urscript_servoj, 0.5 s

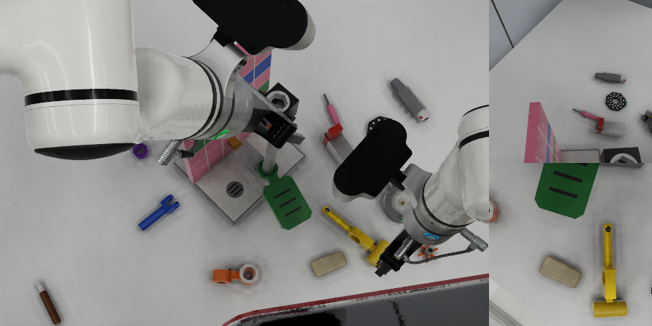R joints 48 87 -156 -97 -122 -68 217, 235 -170 81, 0 -1 -100, 63 -77 1, 49. L joints -86 -71 154 105 -69 -46 316, 359 -15 284, 32 -40 -86, -80 -60 -2, 30. Camera 100 55 831, 35 -6 -93, -16 -99 0
servoj([0.8453, 1.5201, -2.7158, -1.6892, -2.1300, -1.1932, 3.7921]) # right
rq_move(52) # right
servoj([-1.4983, -1.2477, 2.6954, 1.8369, -1.2002, -0.8036, 5.5109]) # left
rq_move(132) # left

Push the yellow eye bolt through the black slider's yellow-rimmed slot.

servoj([0.8386, 1.5988, -2.7384, -1.5501, -2.1462, -1.1351, 3.7390]) # right
rq_move(49) # right
rq_move(255) # left
